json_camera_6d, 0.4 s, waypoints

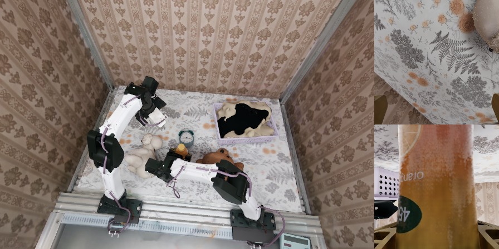R -24 139 910, 30 -38 88, -93 -31 19, 51. L -168 -51 940, 8 29 95, -68 71 -16, 97. Camera 962, 1 -54 -84
{"right": {"position": [-0.024, 0.139, 0.910], "rotation": [-0.205, 0.872, 0.444, -0.931, -0.314, 0.187], "gripper": 0.051}, "left": {"position": [-0.168, -0.051, 0.940], "rotation": [0.724, 0.639, -0.259, -0.684, 0.712, -0.156], "gripper": 0.097}}

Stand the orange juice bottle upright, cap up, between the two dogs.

{"right": {"position": [-0.024, 0.138, 0.908], "rotation": [-0.203, 0.870, 0.449, -0.931, -0.314, 0.186], "gripper": 0.091}, "left": {"position": [-0.169, -0.051, 0.940], "rotation": [0.724, 0.639, -0.259, -0.685, 0.712, -0.156], "gripper": 0.098}}
